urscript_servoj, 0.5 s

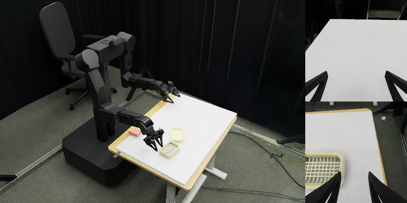R joints -35 9 0 -66 -6 -2 61, 624 -297 89, 64 -9 -76, -11 -99 2, 45. L joints -5 -5 1 104 5 1 -32, 439 232 72, 92 0 -38, 1 -100 0, 99. Camera 1246 -1299 1225, -46 69 -56, 83 55 0
servoj([-0.6163, 0.1609, 0.0042, -1.1561, -0.1120, -0.0404, 1.0715]) # right
rq_move(139) # right
servoj([-0.0870, -0.0903, 0.0241, 1.8200, 0.0944, 0.0131, -0.5588]) # left
rq_move(1) # left

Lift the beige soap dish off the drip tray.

servoj([-0.5945, 0.1156, 0.0173, -1.1864, -0.0909, -0.0803, 1.0797]) # right
rq_move(137) # right
